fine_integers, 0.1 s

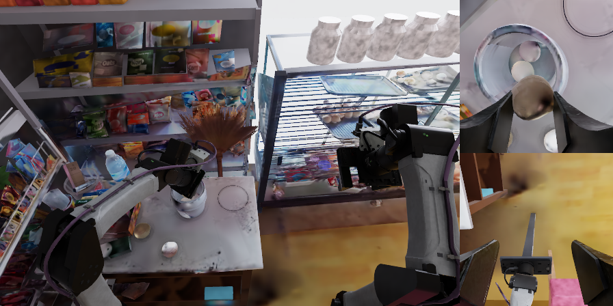R 271 -356 304, 45 1 -89, 0 -100 -1, 87. L 386 136 147, 52 -24 -82, -56 -82 -11, 45. Camera -106 -11 825, 70 0 -71, -2 -100 -1
27054,-35604,30369,-30478,57,-7263,8700,38552,13603,14718,27851,-9066,9172,4451

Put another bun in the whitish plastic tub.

27043,-35593,30382,-30473,60,-7265,8700,41576,14090,15777,27626,-9140,10306,4050
